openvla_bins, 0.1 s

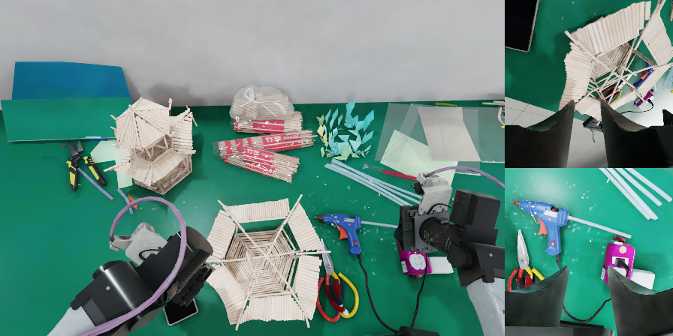R 361 148 754, -11 -16 98, 99 -13 9, 50. L -98 212 644, 11 8 99, 59 -81 0, 34. Camera 889, 1 -44 -90

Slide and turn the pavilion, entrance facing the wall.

128 128 128 128 128 128 148 125 128 128 129 128 127 103
